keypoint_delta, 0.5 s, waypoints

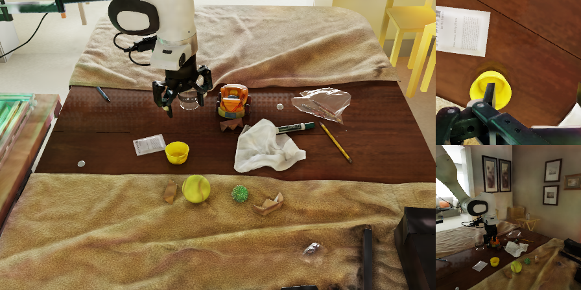R -81 721 955, 5 100 1, 88 -4 47, 82. Camera 834, 0 66 75, 100 0 0

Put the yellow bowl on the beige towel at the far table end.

R484539437484496498494505499
